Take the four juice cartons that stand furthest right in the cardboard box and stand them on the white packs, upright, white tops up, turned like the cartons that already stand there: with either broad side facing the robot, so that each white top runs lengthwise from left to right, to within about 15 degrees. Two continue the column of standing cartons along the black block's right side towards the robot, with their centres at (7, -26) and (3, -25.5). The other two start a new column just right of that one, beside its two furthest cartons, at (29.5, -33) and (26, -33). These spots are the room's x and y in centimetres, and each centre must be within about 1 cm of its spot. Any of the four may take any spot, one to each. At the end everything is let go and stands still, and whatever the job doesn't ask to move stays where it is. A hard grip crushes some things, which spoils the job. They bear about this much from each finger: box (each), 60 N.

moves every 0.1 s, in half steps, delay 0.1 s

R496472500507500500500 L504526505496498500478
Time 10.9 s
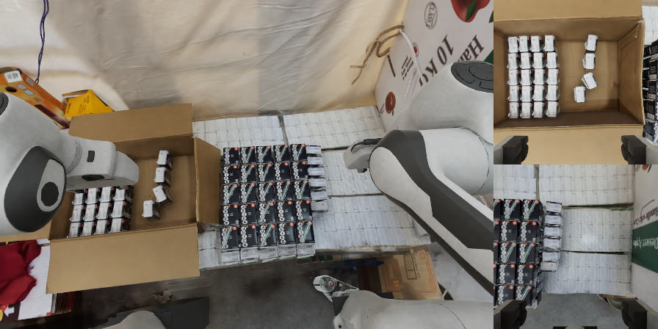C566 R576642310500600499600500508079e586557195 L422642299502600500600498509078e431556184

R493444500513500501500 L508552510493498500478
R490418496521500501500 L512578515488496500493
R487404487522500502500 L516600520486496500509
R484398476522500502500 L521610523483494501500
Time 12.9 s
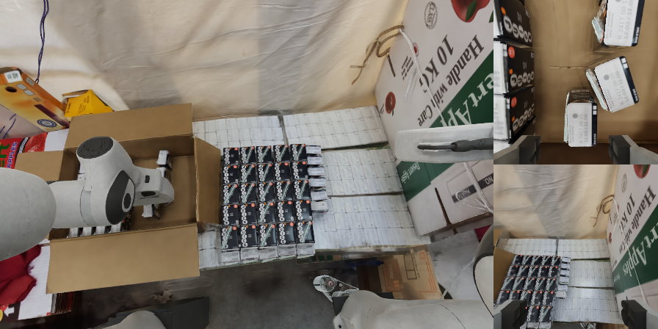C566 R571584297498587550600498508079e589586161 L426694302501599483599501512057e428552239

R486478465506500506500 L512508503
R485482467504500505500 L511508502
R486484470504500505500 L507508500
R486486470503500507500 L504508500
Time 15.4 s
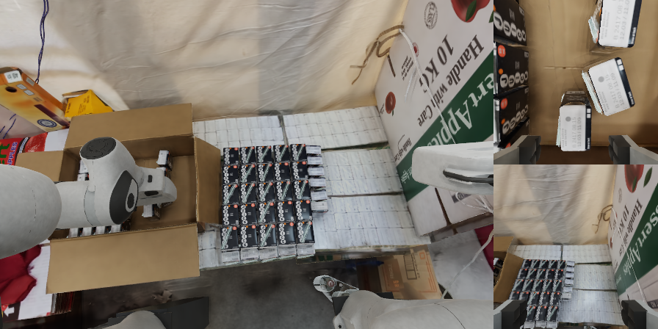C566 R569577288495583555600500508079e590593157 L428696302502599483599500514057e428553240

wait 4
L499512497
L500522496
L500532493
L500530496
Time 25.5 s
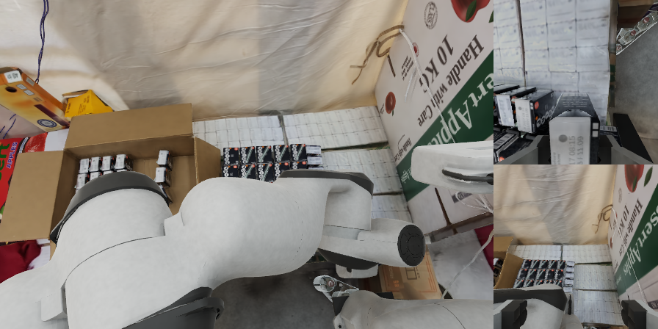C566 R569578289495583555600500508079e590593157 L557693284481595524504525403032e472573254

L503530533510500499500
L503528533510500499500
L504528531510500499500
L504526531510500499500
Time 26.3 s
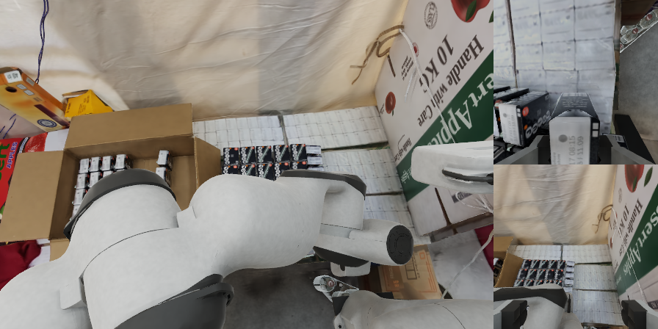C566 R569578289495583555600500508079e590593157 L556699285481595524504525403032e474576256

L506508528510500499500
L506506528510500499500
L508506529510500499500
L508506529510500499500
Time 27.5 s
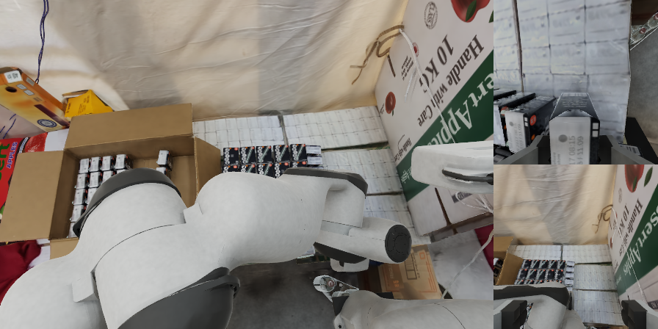C566 R569578289495583555600500508079e590593157 L557700288481594528504529404032e475578258

L496496500
L496496500
L496496500
L496496500
L496496500
L489502507
L483508513
L478510517
L477514514
L480518509
L483520504
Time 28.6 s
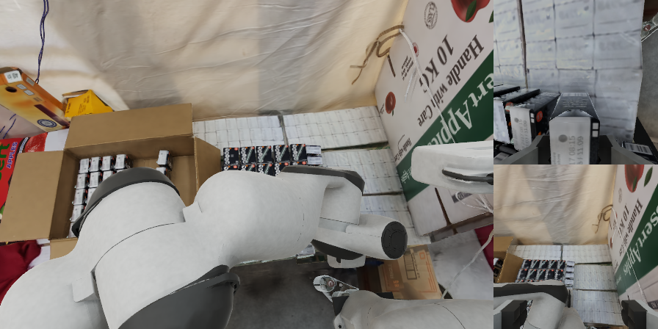C566 R569578289495583555600500508079e590593157 L555701291480594529504530405032e475578258

L488522500
L492526497
L495526497
L498522496
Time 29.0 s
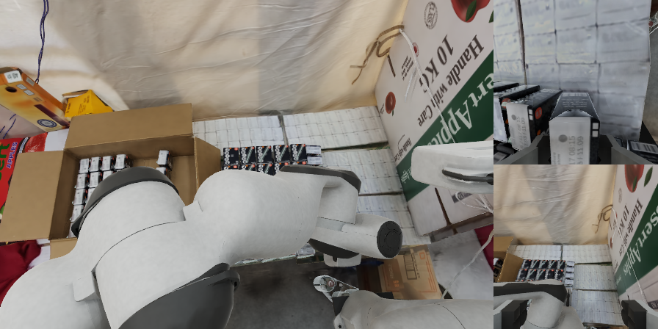C566 R569578289495583555600500508079e590593157 L554703292480593529503530405032e475578258

L499518497
L500514496
L501510498
L501510498
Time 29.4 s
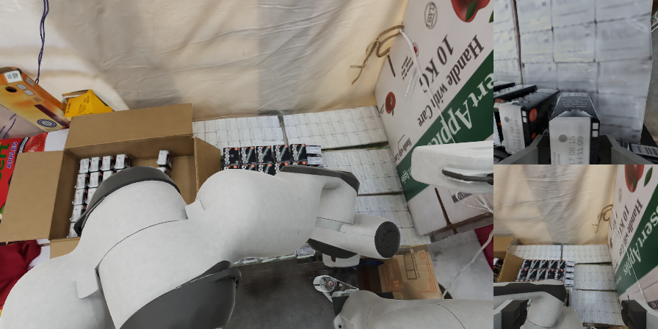C566 R569578289495583555600500508079e590593157 L553704291479594529503530405032e475579259

L501510498
L499510497
L497508498
L497506498
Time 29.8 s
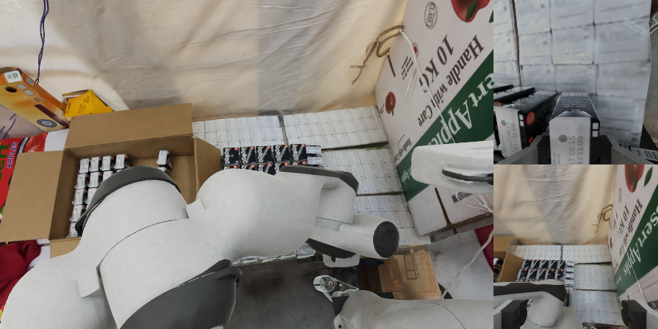C566 R569578289495583555600500508079e590593157 L554705291481594528503529404032e475579259

L498502499
L498502499
hold
hold
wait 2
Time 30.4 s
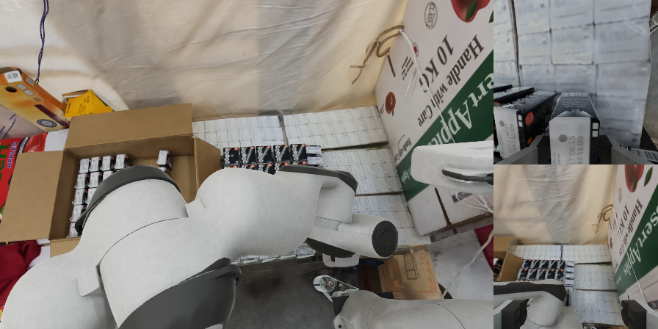C566 R569578289495583555600500508079e590593157 L554705291481594528504529404032e475579259

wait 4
L498502499500500500514
L498502499500500500508
hold
hold
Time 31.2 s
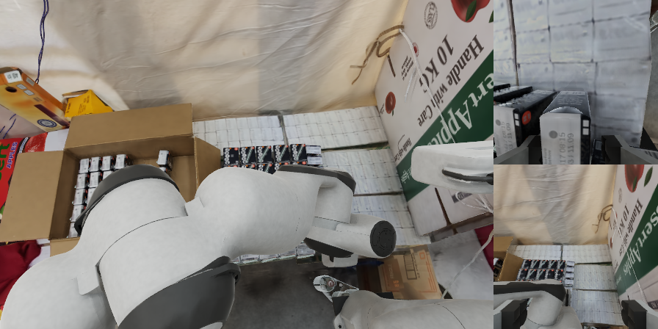C566 R569578289495583555600500508079e590593157 L553706291481594527504529404036e475579260

L504496500
L506494499
L506494499
L504494500
L504486498
L505476496
L503460492
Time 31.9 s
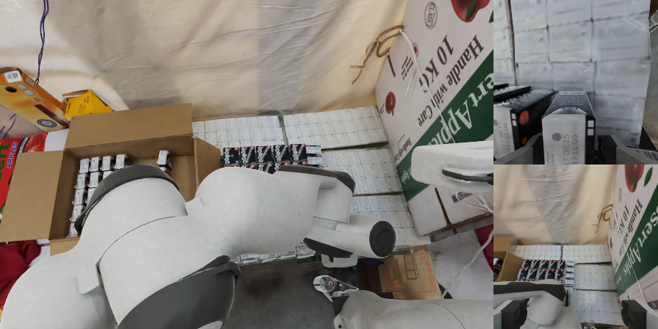C566 R569578289495583555600500508079e590593157 L553705291482594527503528404038e475579259

L500446488
L494428487502496501500
L487416483502494501500
L478404479500488500500
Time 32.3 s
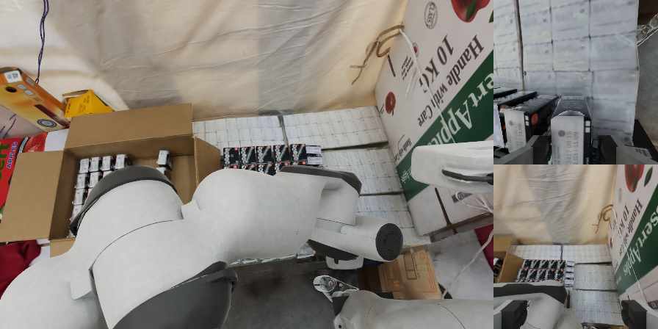C566 R569578289495583555600500508079e590593157 L556699290484594529503530405038e473576257

L470396476497484501500
L446402487497476498500
L426412498494470494500
L402432509494466491500
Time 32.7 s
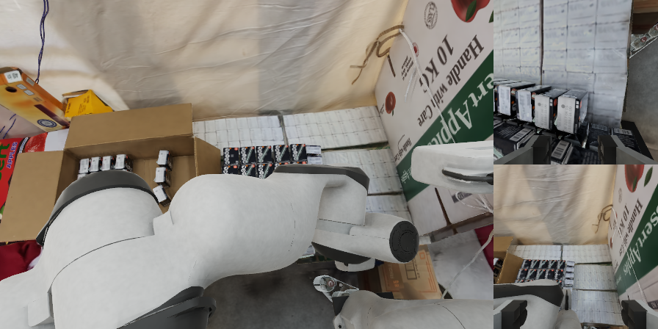C566 R569578289495583555600500508079e590593157 L555686289485595528513530405038e468569253

L388450517495464490500
L384464519493464489500
L385470517493464489500
L386474516493466489500
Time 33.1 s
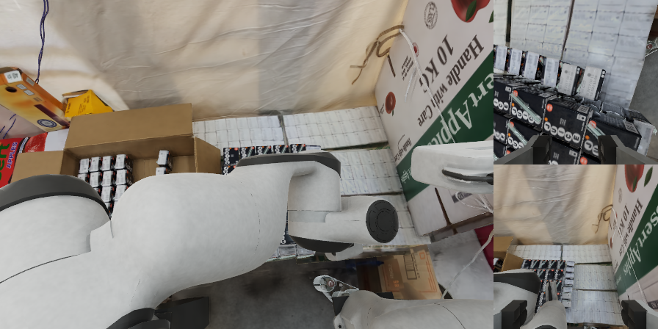C566 R569578289495583555600500508079e590593157 L541681294485596524530527408038e459562248

L391474516494466487500
L391474516496466488500
L389474518496466488500
L391474519496466488500
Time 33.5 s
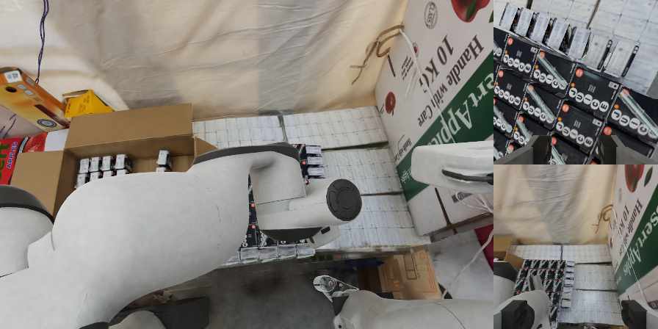C566 R569578289495583555600500508079e590593157 L528680299487597519545523414038e452558244

L391476519495466490500
L393476520495468490500
L393476520495470490500
L395476521495470490500
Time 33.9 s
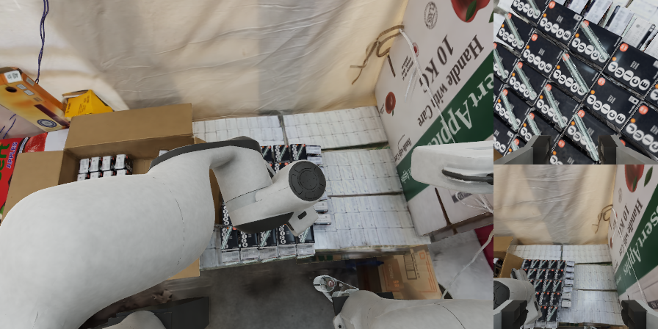C566 R569578289495583555600500508079e590593157 L514678303489598516561519423038e447555240

L393478523496472488500
L395478521496472488500
L396478522496472488500
L396478522495472490500
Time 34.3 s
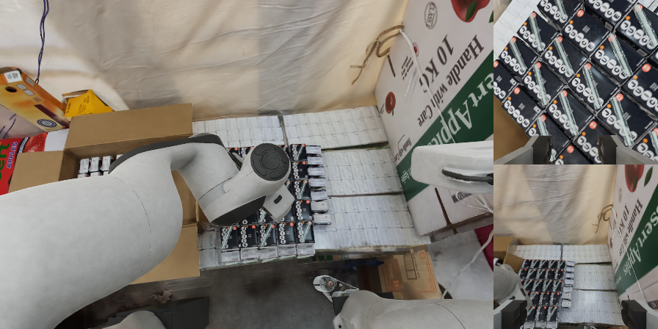C566 R569578289495583555600500508079e590593157 L500677309491599512573515433038e443553236

L397478520496472491500
L399478521496470491500
L400480520498470489500
L402480521498472489500
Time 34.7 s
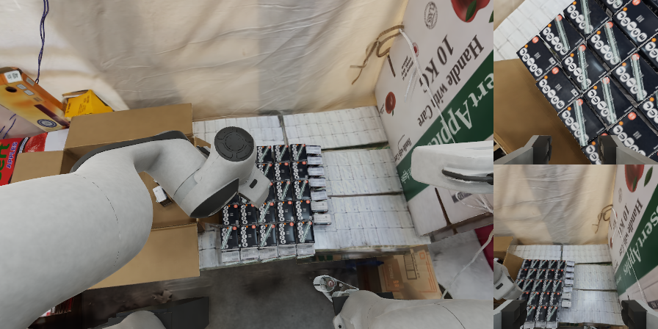C566 R569578289495583555600500508079e590593157 L486676314492599509583512446038e439552234

L402482521498472489500
L403482519496472491500
L405482520496472491500
L406482518496472491500
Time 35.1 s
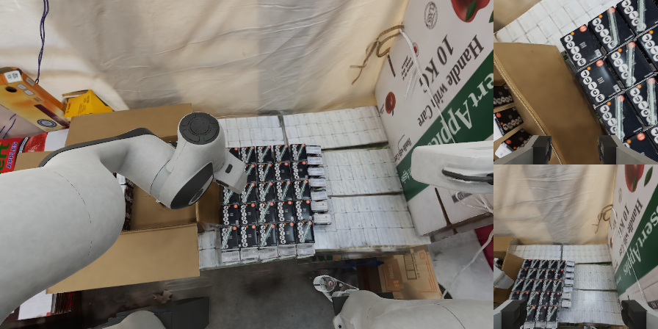C566 R569578289495583555600500508079e590593157 L472675319493600507591509460038e437551233

L406484518496470491500
L407484517496470491500
L407486517496470491500
L408488518496470491500
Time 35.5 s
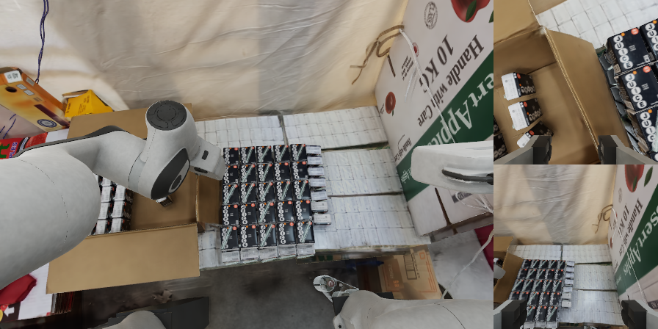C566 R569578289495583555600500508079e590593157 L458675324494600505597507475038e434551234

L409492521495470490500
L413500521495470490500
L414508524495470490500
L427532522494472491500
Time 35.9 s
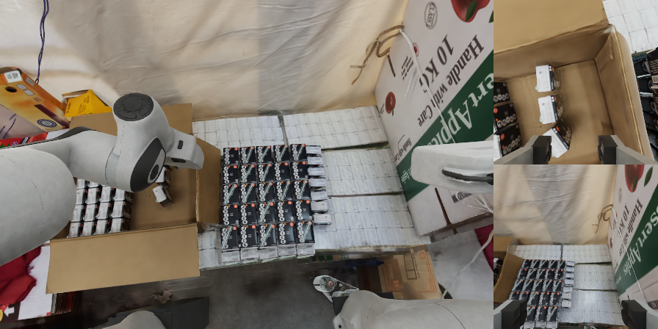C566 R569578289495583555600500508079e590593157 L443675327495600504599505490038e432552235

L439556521492472490500
L459574519492478490500
L475580517495482490500
L487576518496484491500
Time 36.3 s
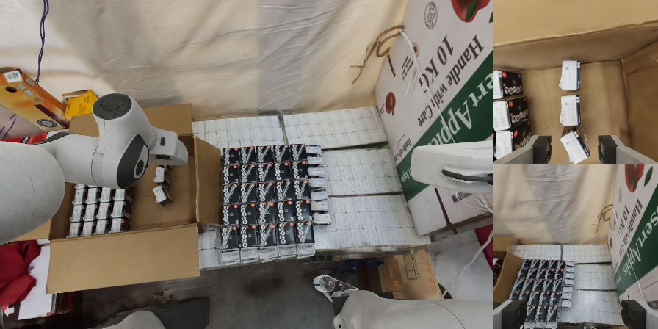C566 R569578289495583555600500508079e590593157 L435682328497600501600503500038e430553241

L493554515497488493500
L496542514499490494500
L496532514499492494500
L495528511500494496500
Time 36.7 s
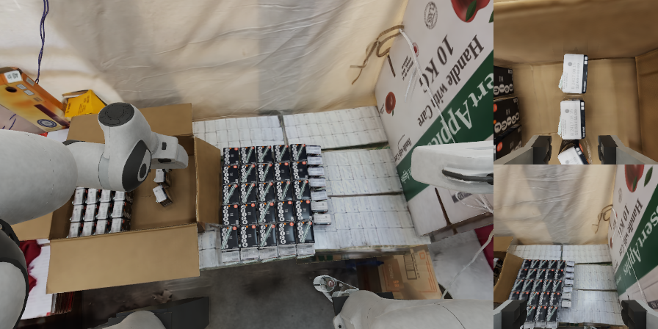C566 R569578289495583555600500508079e590593157 L434689329498600500600502503038e429556248

L494526510500494496500
L494526510500494496500
L494526510500494496500
L494526510500494496500
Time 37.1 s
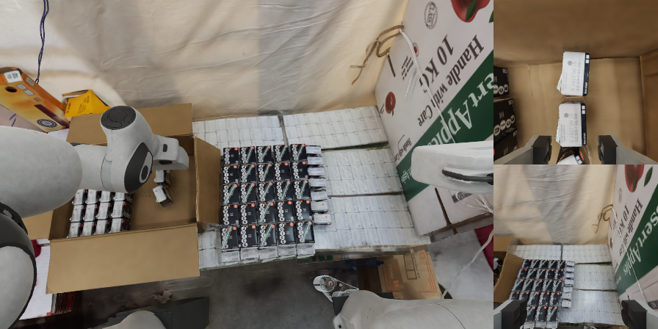C566 R569578289495583555600500508079e590593157 L434692329498600500600502503038e429557251

L494526510500494496500
L494520510499494497500
L494514510499494497500
L494508510499494497500
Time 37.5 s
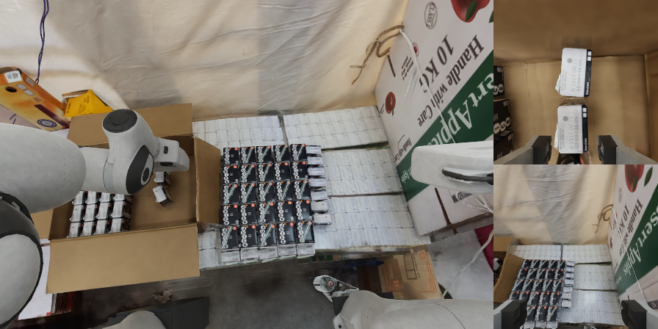C566 R569578289495583555600500508079e590593157 L434695329498600499600502504038e429558253

L494506510499494497500
L495504508499494497500
L495504508
L497506508
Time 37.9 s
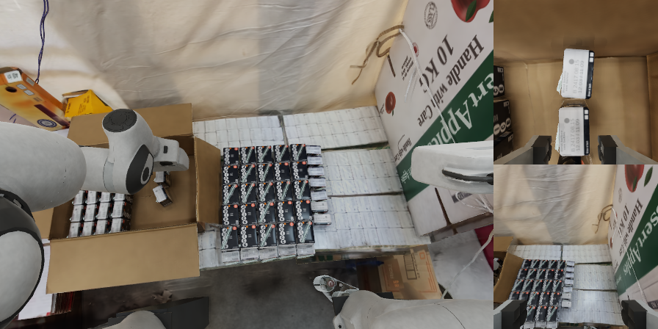C566 R569578289495583555600500508079e590593157 L433695330499600500600501505038e429558254

L500504504
L502504504
hold
hold
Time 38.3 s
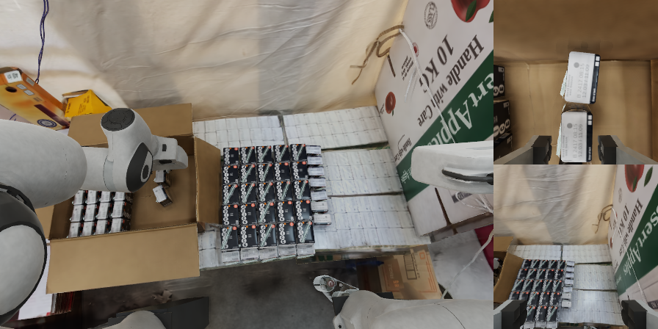C566 R569578289495583555600500508079e590593157 L433696330500600499600501508038e429559255

hold
hold
hold
L499498497
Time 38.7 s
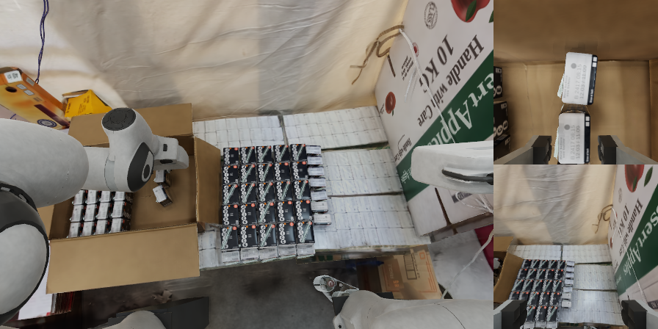C566 R569578289495583555600500508079e590593157 L433696331500600499600500507038e429559255

L499498497
hold
hold
L499510497500500500517
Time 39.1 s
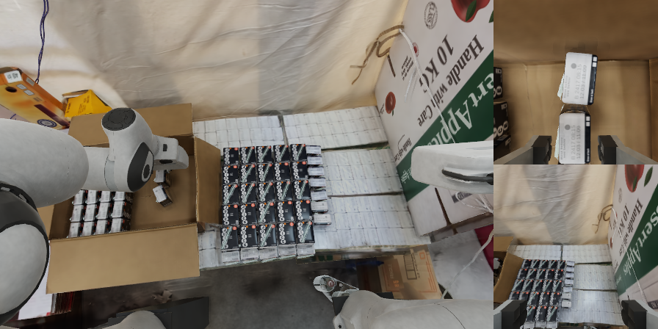C566 R569578289495583555600500508079e590593157 L433696331500600499600500507038e429559255

L499520497500500500517
L499528497500502500508
L499528497
L500528500
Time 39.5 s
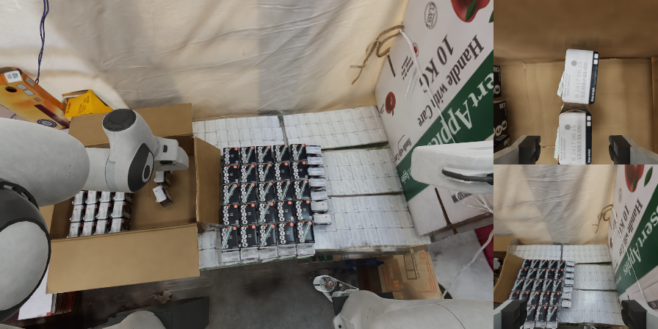C566 R569578289495583555600500508079e590593157 L433698330500600498600500506056e429559256

L499526502
L500526504
L500526504
L500526504
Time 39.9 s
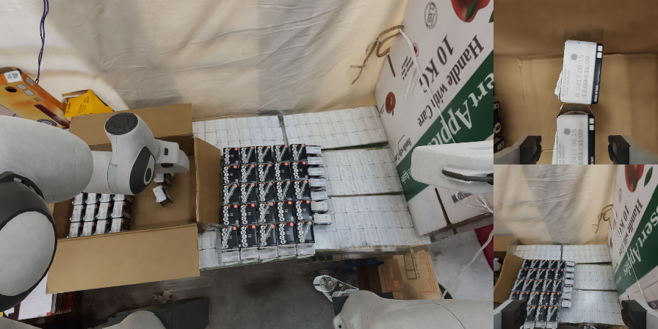C566 R569578289495583555600500508079e590593157 L433701329500600498600500506056e429561258

L501522506
L500518507
L500512507
L500508507
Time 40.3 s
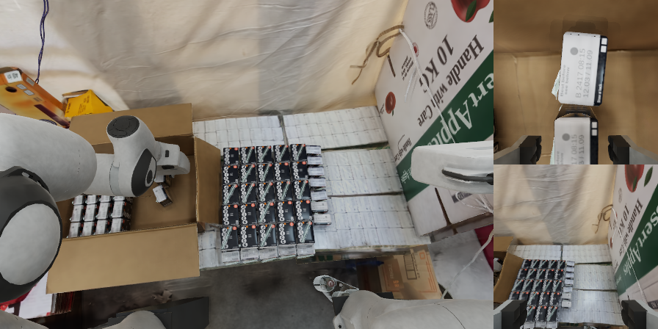C566 R569578289495583555600500508079e590593157 L433703329500600498600500506056e429562260

L500506507
L500506507
L501506506
L500506504
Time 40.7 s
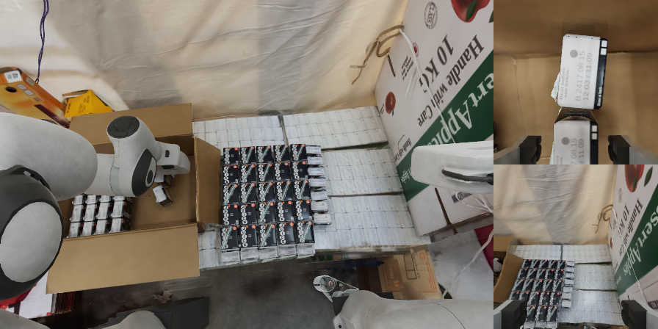C566 R569578289495583555600500508079e590593157 L433703330500600499600500506056e429562261

L499504502
hold
hold
hold
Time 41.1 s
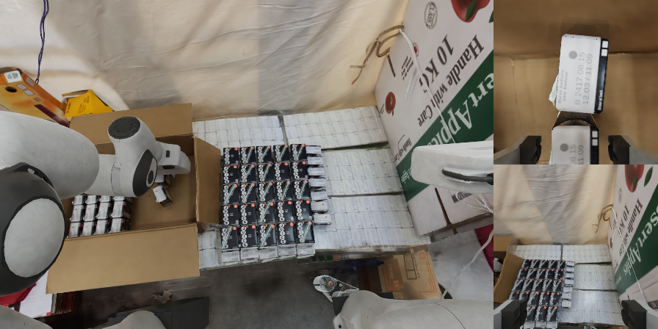C566 R569578289495583555600500508079e590593157 L433704330500600499600500506056e429563261

hold
L500498500502500501495
L500498500502500501495
L498498499500500500494
L499498497500500500494
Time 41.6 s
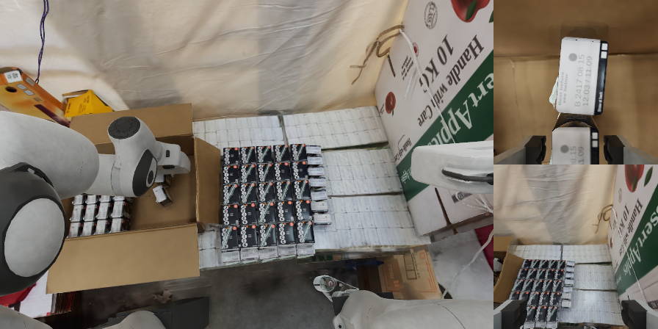C566 R569578289495583555600500508079e590593157 L433704330500600500600500506049e429563261

L499498497500498500495
L499498497500498500494
L499498497500498500494
L499498497500498500494
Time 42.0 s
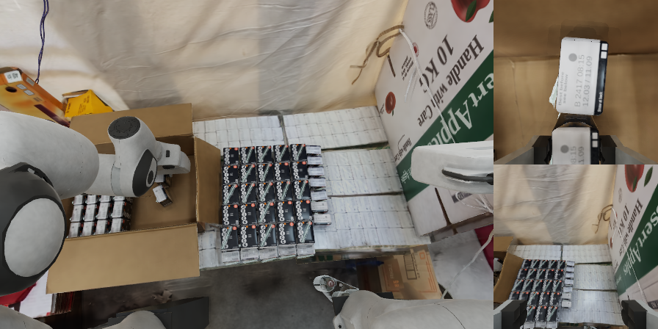C566 R569578289495583555600500508079e590593157 L433704330500600500600500505033e429563261

L499498497500498500494
L499498497500498500495
L499498497500498500494
L499498497500498500495
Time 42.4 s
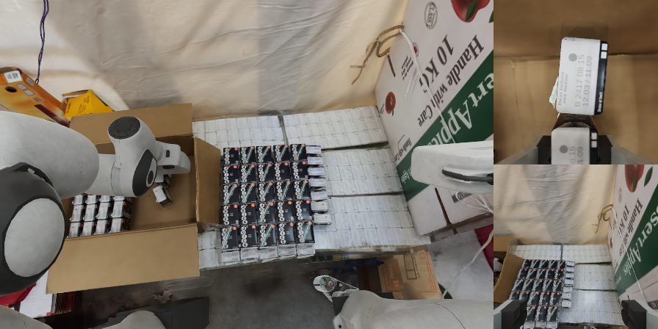C566 R569578289495583555600500508079e590593157 L433704330500600500600500506032e429563261

L499498497500500500495
L502482497500500500507
L504466498
L507450497
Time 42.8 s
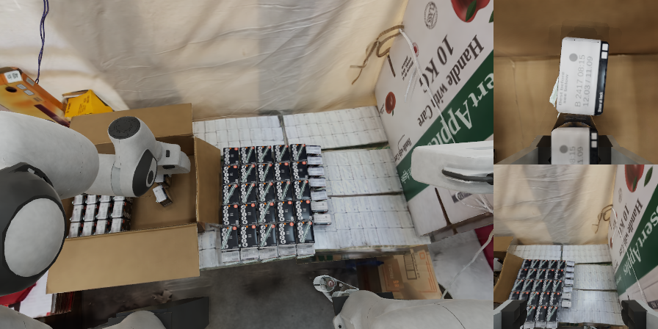C566 R569578289495583555600500508079e590593157 L433704331500600500600500506032e429562260

L509434496
L513424494500504500500
L518420495
L521420489
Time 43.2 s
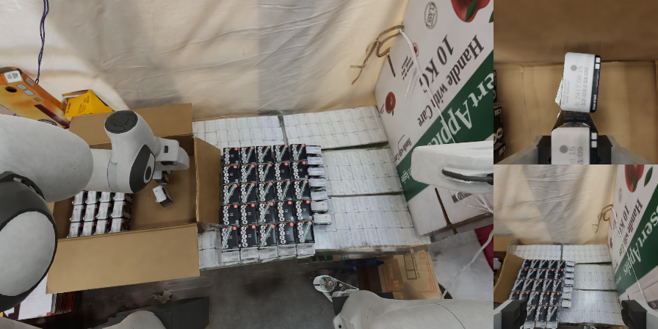C566 R569578289495583555600500508079e590593157 L433697332499600500600501506032e429559256

L522422488498506499500
L525416487500508500500
L529408488501510498500
L535400486501512498500
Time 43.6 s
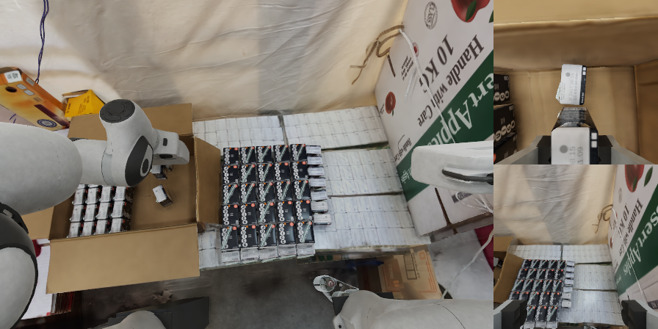C566 R569578289495583555600500508079e590593157 L435687332499600501600501504032e430556248

L538396484501514498500
L549398479501520498500
L559404474501524498500
L572418468502528497500
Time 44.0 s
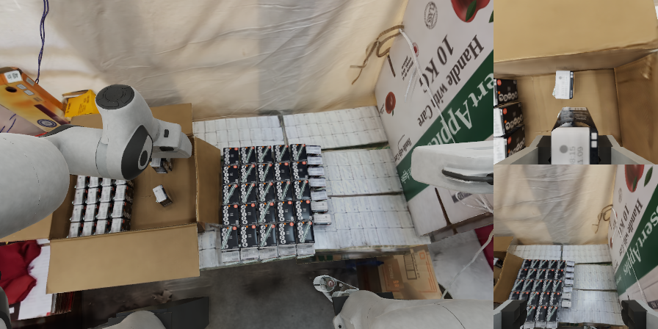C566 R569578289495583555600500508079e590593157 L440674332498600502600502498032e431552238

L582430460502530497500
L588446451502532497500
L591458446500534496500
L592468444500534496500
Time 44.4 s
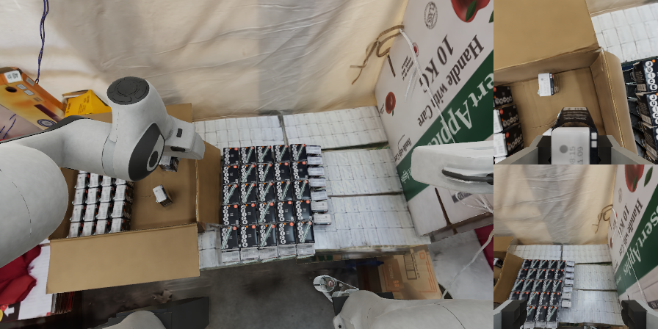C566 R569578289495583555600500508079e590593157 L452666328497600505599504485032e433550230

L591474442500534496500
L591480442500534496500
L591484442500534496500
L591486442500534496500
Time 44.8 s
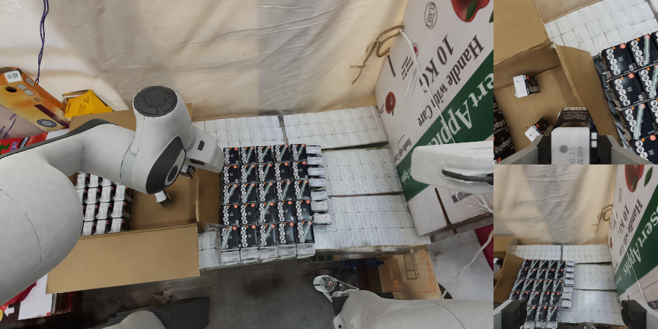C566 R569578289495583555600500508079e590593157 L465665322497600506595505470032e434550225

L591488442500534496500
L590488443502534497500
L590490443503534495500
L589490445505534496500
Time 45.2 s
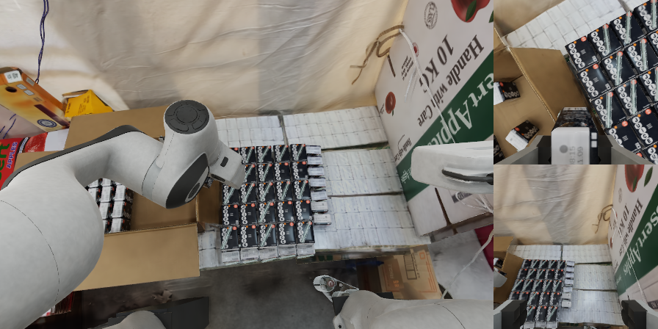C566 R569578289495583555600500508079e590593157 L478665315496600507589506456032e436550223

L588490447505534496500
L588492447504534498500
L587492448504534498500
L586494450506534499500
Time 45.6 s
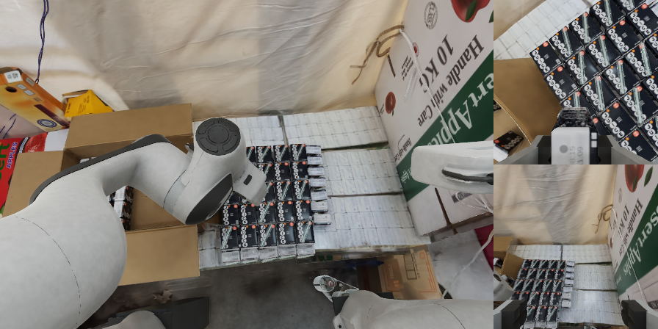C566 R569578289495583555600500508079e590593157 L491665308498599510582508443032e437550221

L585496452504534500500
L585498455506536502500
L587500456505536503500
L592502459505534503500
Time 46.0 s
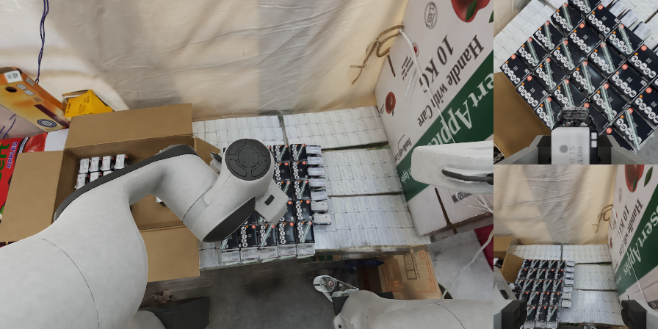C566 R569578289495583555600500508079e590593157 L503665300498599513572511432032e439550220

L596504461505532503500
L601508464503530502500
L603512464502530501500
L605514465501530503500
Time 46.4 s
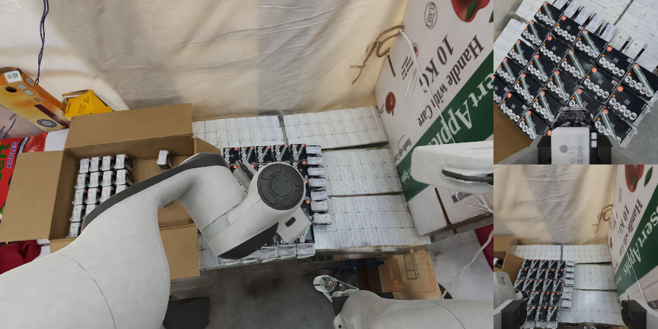C566 R569578289495583555600500508079e590593157 L514665294498598518560516422032e441550221

L606516463501530503500
L606516463501528503500
L607516461502528504500
L606516463501528506500
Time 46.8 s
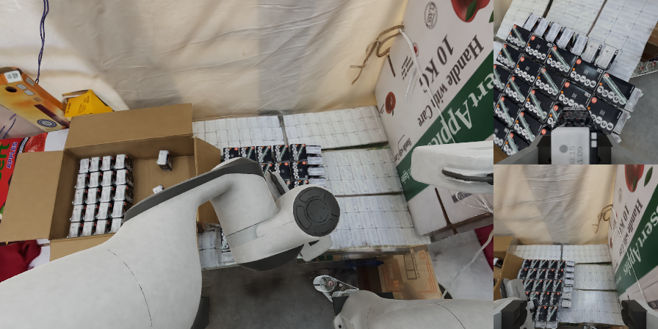C566 R569578289495583555600500508079e590593157 L527666288499597522547520414032e445551226

L606516463500528507500
L604516462499528509500
L604518462499528509500
L604520462501528510500
